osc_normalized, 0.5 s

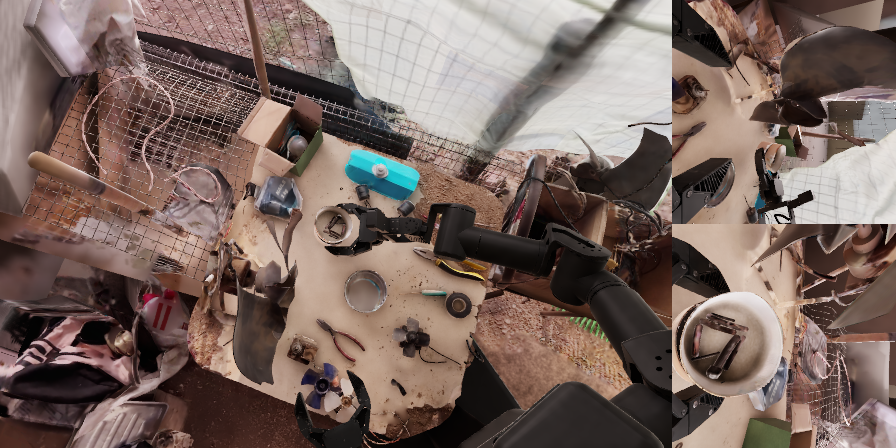R 568 49 65, 53 74 -42, 81 -58 0, 93. L 264 232 191, 96 -12 -26, -12 -99 0, 108. Camera 344 137 1088, 21 -11 -97, -50 -86 -1

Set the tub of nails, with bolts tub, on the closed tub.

[-0.352, 0.013, 0.100, -0.002, -0.004, 0.279, -0.39, 0.000, 0.000, 0.000, 0.000, 0.000, 0.000, -1.00]
